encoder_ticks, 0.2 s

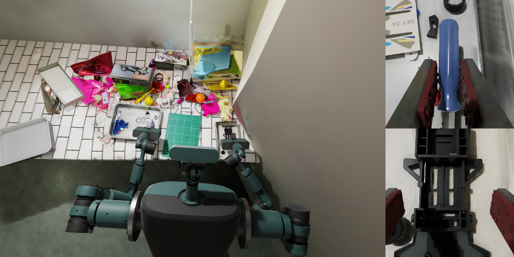R joints 155 -97 51 90 -11 -82 -146, 453 -230 47, 53 4 -85, 10 -100 1, 53. L joints -130 -114 111 -107 31 70 -8, 499 276 42, 61 -3 -79, -6 -100 0, 13. Camera 46 1 1324, 34 1 -94, 6 -100 1
3816,946,2632,3068,1921,1110,382,53,573,750,3307,827,2403,2847,1955,13

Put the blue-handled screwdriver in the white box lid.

3823,940,2631,3139,1924,1035,365,53,531,751,3305,793,2389,2917,1977,0
